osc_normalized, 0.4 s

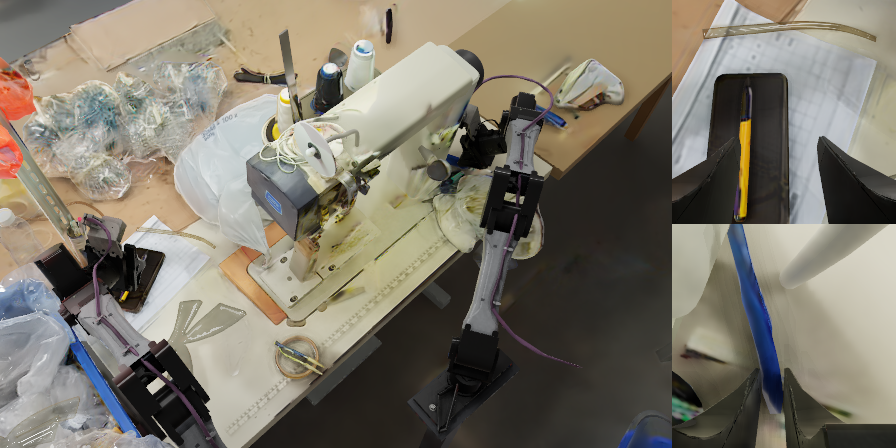R 396 -624 33, 70 30 -65, 43 -90 4, 13. L 596 158 126, 53 -73 -43, -81 -59 1, 44. Camera -175 246 1255, 42 -35 -84, -63 -77 0

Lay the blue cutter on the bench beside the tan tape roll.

[-0.204, -0.091, 0.258, -0.006, -0.022, -0.154, 1.00, 0.000, 0.000, 0.000, 0.000, 0.000, 0.000, -0.02]
